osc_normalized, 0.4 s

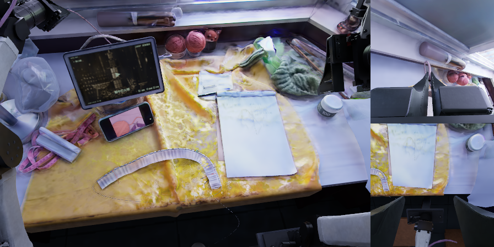R 275 -373 311, 50 1 -86, -1 -100 -2, 87. L 674 259 243, 92 -23 -33, 4 -77 64, 3. Camera 1 0 711, 49 -8 -87, -13 -99 2

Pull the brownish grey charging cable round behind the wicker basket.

[0.000, 0.000, 0.000, 0.000, 0.000, 0.000, -1.00, -0.036, 0.044, -0.358, 0.028, 0.254, 0.027, 1.00]
